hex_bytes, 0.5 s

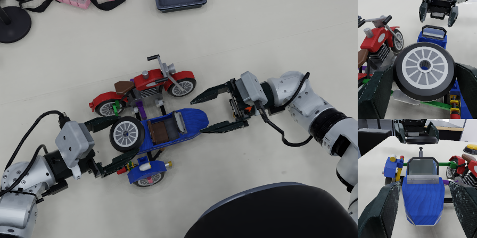R 40 590 223, -95 7 -29, -30 -7 95, 51. L -94 577 180, 83 25 50, 52 -1 -86, 64. Camera 684, 0 94 34, 100 0 0

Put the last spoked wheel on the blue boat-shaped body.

8008008008008008005E87DC8048128008008005F5
